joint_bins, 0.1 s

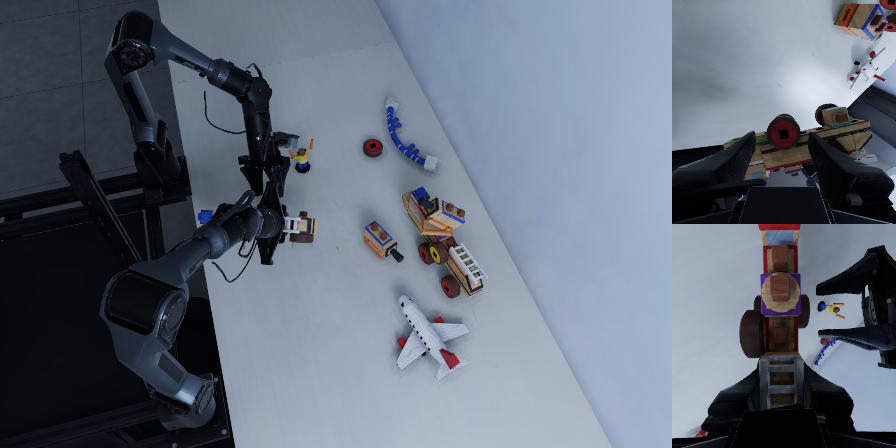R joints 55 89 -52 -5 22 -99, 241 2 155, 39 45 -81, 29 77 57, 31. L joints -10 93 -45 -54 58 -8, 232 110 135, -7 -66 -74, 55 -65 53, 69. Camera 180 -662 1129, 15 54 -83, 97 -26 0

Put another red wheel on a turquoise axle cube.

128 128 128 127 128 129 47 128 128 128 128 128 128 176
